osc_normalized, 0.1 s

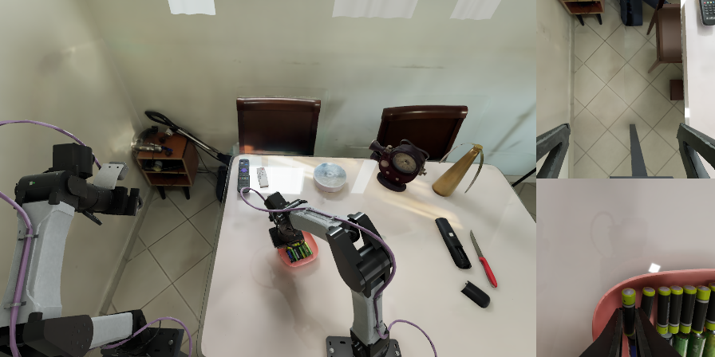R 319 -89 29, 13 5 -99, 36 -93 0, 10. L 277 356 305, 48 1 -88, -1 -100 -2, 90. Camera -109 -49 885, 64 2 -76, 4 -100 0

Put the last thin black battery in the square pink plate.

[-0.003, 0.003, 0.000, 0.000, 0.000, 0.000, 0.91, 0.000, 0.000, 0.000, 0.000, 0.000, 0.000, -1.00]
